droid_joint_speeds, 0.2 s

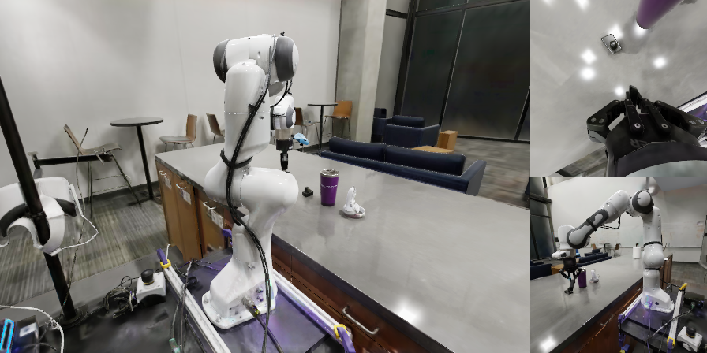R joints 31 1 8 -128 0 130 -104, 332 -412 225, 0 0 -100, -79 62 0, 18. Camera -525 341 618, 75 -56 -34, -60 -80 -2

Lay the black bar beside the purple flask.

[-0.10, 0.31, -0.07, 0.40, -0.03, -0.09, -0.40, 1.00]
